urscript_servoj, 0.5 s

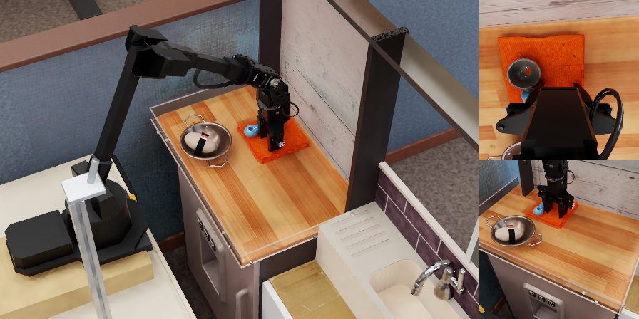R joints 11 26 9 2 51 13, 366 72 22, 3 1 -100, -4 -100 -1, 36. Camera -128 -867 1079, 29 63 -72, 91 -42 -1
servoj([0.1838, 0.4461, 0.1513, 0.0334, 0.8915, 0.2184])
rq_move(93)

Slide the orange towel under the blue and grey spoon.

servoj([0.1785, 0.4240, 0.1394, 0.0267, 0.9316, 0.2387])
rq_move(91)
